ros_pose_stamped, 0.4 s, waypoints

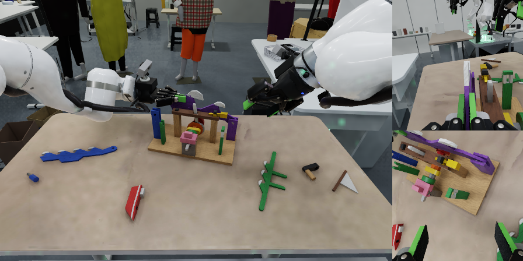R 458 -187 224, 37 45 -81, 21 -89 -40, 84. L 633 32 164, -23 -97 -1, -97 23 -1, 7. Camera -75 5 557, 79 -3 -61, -2 -100 2
right_pose: {position: {x: 0.4582, y: -0.1866, z: 0.2244}, orientation: {x: -0.950, y: -0.058, z: -0.209, w: 0.226}}
right_gripper: {position: 0.0844}
left_pose: {position: {x: 0.6327, y: 0.0321, z: 0.1641}, orientation: {x: 0.437, y: -0.559, z: 0.439, w: 0.551}}
left_gripper: {position: 0.0066}

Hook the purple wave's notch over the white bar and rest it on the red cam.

right_pose: {position: {x: 0.4573, y: -0.1865, z: 0.2251}, orientation: {x: -0.950, y: -0.058, z: -0.209, w: 0.226}}
left_pose: {position: {x: 0.6330, y: 0.0318, z: 0.1637}, orientation: {x: 0.438, y: -0.559, z: 0.438, w: 0.550}}
left_gripper: {position: 0.0216}
